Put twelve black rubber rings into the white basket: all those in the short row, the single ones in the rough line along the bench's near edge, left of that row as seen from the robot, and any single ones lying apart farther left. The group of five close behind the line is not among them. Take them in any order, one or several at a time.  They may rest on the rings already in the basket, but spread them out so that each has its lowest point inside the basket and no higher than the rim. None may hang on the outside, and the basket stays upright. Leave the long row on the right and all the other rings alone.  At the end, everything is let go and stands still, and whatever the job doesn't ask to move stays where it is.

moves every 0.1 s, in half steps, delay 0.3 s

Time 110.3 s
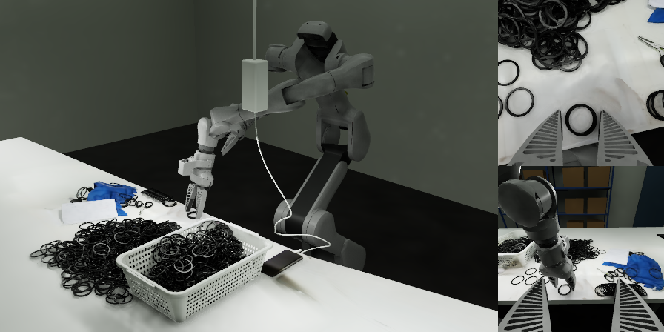C520 R458666754437538432427501568119e581613860 L443717713479596485442500582068e531590713

L507506499
L504502496
hold
hold
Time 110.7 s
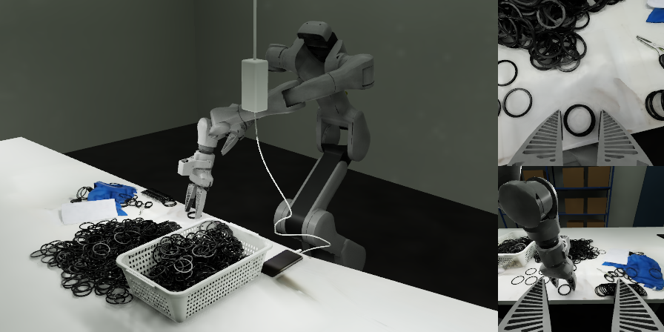C520 R458666754437538432427501568119e581613860 L443718713479596484443501582068e531591713

hold
hold
hold
hold
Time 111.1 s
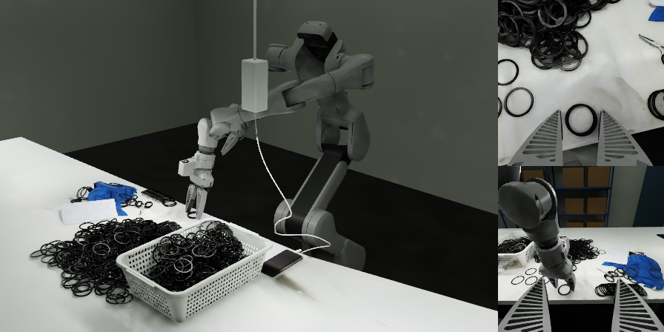C520 R458666754437538432427501568119e581613860 L443718713479597485442500582068e532591712

L500500500500500500495
L500500500500500500495
L499500499500500500480
L499500499500500500483
L500500500500500500493
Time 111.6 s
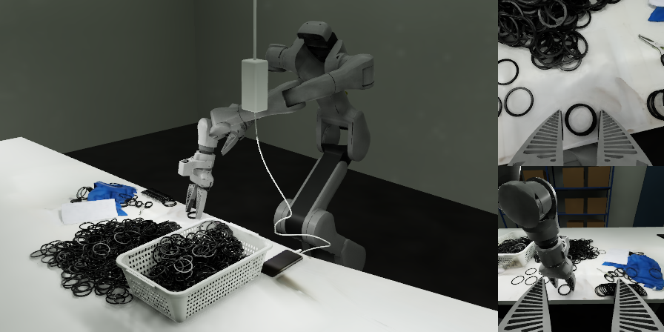C520 R458666754437538432427501568119e581613860 L443718713479597485442500582063e532591712

L501500504500502500494
L500500503500502500494
L500500500500500500494
L500500500500500500504
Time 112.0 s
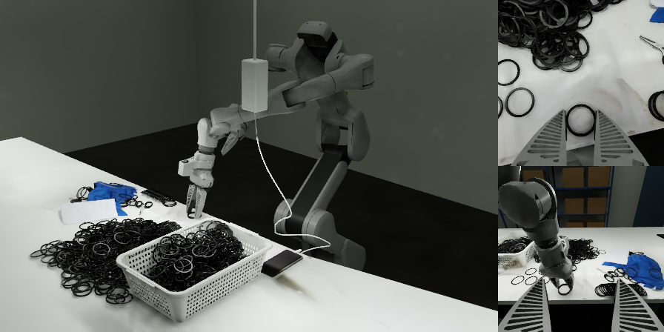C520 R458666754437538432427501568119e581613860 L443718713479597485443500582052e532591712

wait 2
L500480497
L502462493
L509442465501496501500
L519432440499494501500
L526428412496490504500
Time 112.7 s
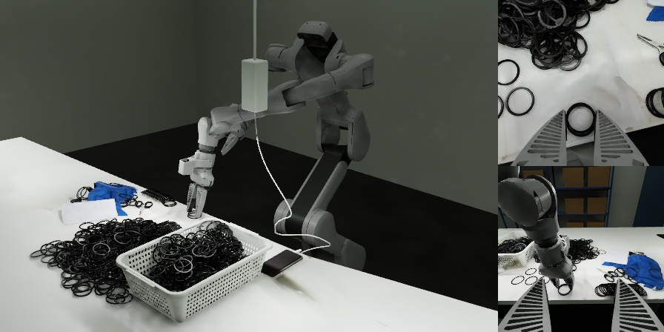C520 R458666754437538432427501568119e581613860 L444715713479597485443500582052e533588708

L529430404494486505500
L531430397494482505500
L531430400494482505500
L532430401493482507500e546436450
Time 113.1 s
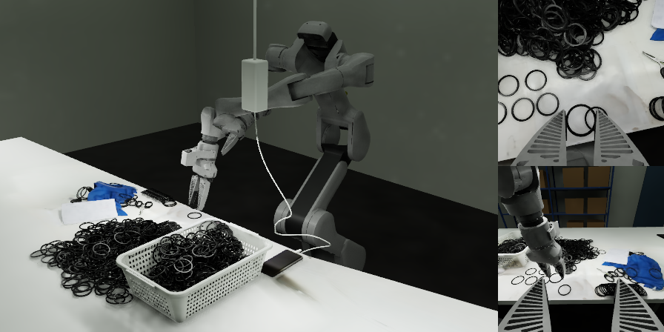C520 R458666754437538432427501568119e581613860 L449702699478596482439501579052e539579694

L533430400493482507500e546432458
L524438413495484507500
L519452426495486507500
L522468435496488504500
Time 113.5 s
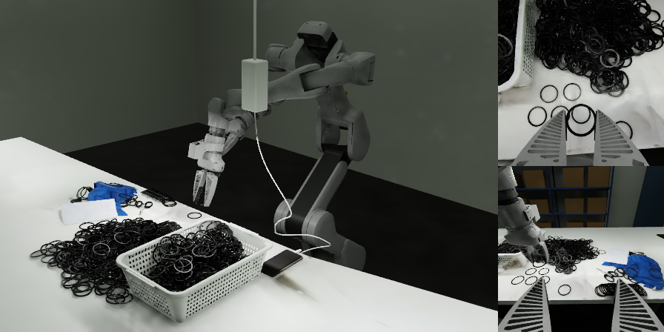C520 R458666754437538432427501568119e581613860 L456689680477594474430503571052e547569683

L525474435494488503500e523466490
L525478432496488504500e522468491
L517474436497490506500
L522484432496488504500
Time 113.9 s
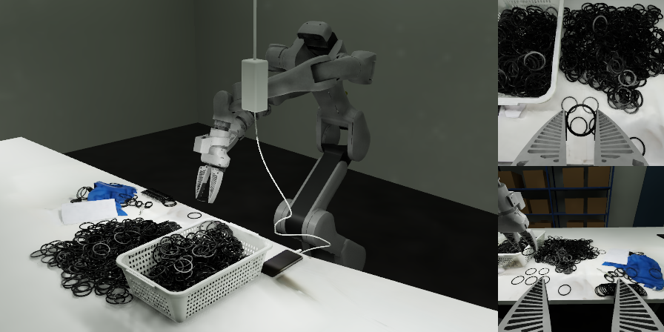C520 R458666754437538432427501568119e581613860 L460683666478592469424503565052e554562678

L523494433496488504500
L523496430494488505500
L523496430494488505500
L523496430496490504500e516492491
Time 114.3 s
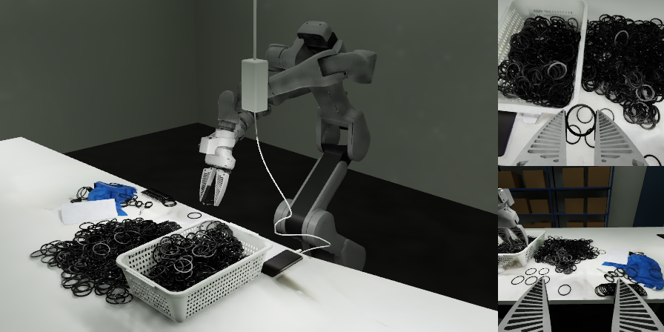C520 R458666754437538432427501568119e581613860 L464680653477591465419502559052e558559675

L523496430496490504500e515490492
L521492430496488504500
L522494432496488504500
L523496430496488504500
